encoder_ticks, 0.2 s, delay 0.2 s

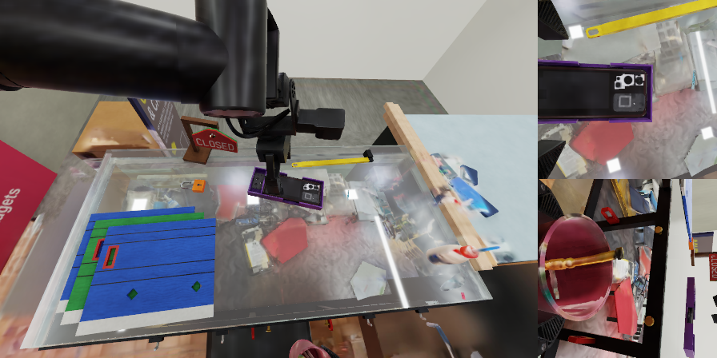R joints 17 -45 90 -88 7 -39 -73, 24 -87 70, 87 35 -35, 38 -93 0, 85. L joints 79 163 74 -98 52 51 -42, 413 -61 226, -7 -25 -97, -96 28 0, 103. Camera 164 26 656, 50 -10 -86, -8 -99 7
2245,1541,3076,1050,2128,1600,1214,85,2945,3903,2894,929,2639,2625,1575,103

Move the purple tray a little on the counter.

2231,1553,3065,1037,2100,1616,1228,63,2968,3902,2884,935,2625,2614,1587,103
